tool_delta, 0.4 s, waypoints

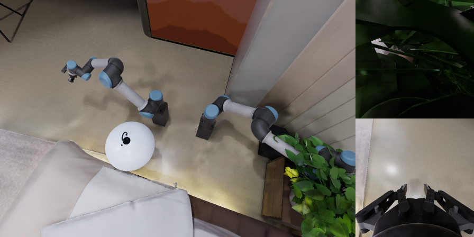R -1011 1421 1074, -44 88 16, 35 0 94, 50. L 1018 1213 65, 25 81 -52, -82 -11 -56, 11. Camera 1629, 0 91 42, 100 0 0

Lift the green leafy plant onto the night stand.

R500502501500500501499 L500500500500500500489
